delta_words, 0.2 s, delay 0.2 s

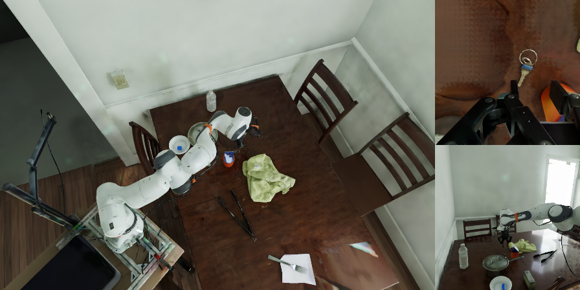R 114 1589 816, -6 100 -3, 30 -1 -95, 42. Camera 1692, 0 89 45, 100 0 0

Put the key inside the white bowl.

R right 5 down 13 near 5 ccw 1 close 1
